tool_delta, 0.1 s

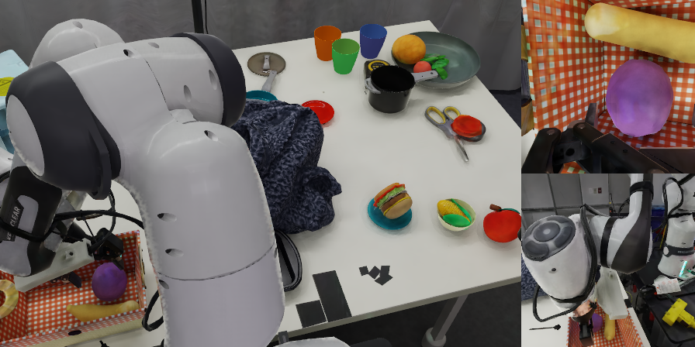R -309 912 546, 33 94 1, -92 32 -24, 88. Camera 965, 0 75 66, 100 0 0

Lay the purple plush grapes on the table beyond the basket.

R502501514501499500500
